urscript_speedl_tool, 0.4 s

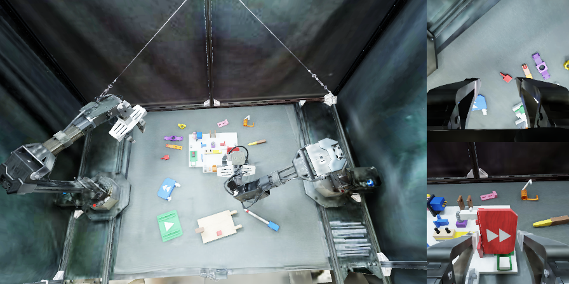R 66 965 405, -6 42 91, 100 3 5, 52. L -320 865 448, 0 100 0, 58 0 82, 45. Camera 1036, -2 90 43, 100 2 0

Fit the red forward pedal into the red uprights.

speedl(in_tool([0.008, -0.005, 0.011, 0.00, -0.35, 0.01]), a=5) # right
rq_move(78) # right
speedl(in_tool([0.000, 0.000, 0.000, 0.00, 0.00, 0.00]), a=5) # left
rq_move(76) # left
